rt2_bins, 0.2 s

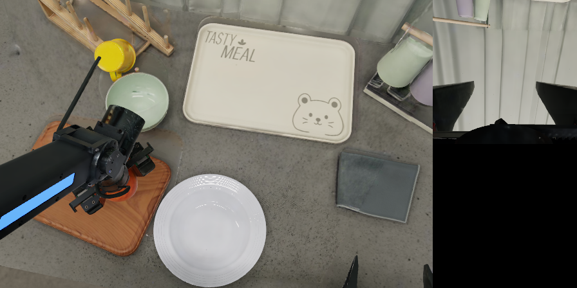R 247 -259 307, 100 -2 -7, 2 100 -5, 86. L 375 171 97, 11 9 -99, -70 71 -1, 69. Camera 182 -38 862, 36 4 -93, 11 -99 0

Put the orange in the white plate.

0 128 128 128 128 128 128 0 120 102 130 120 132 127 92
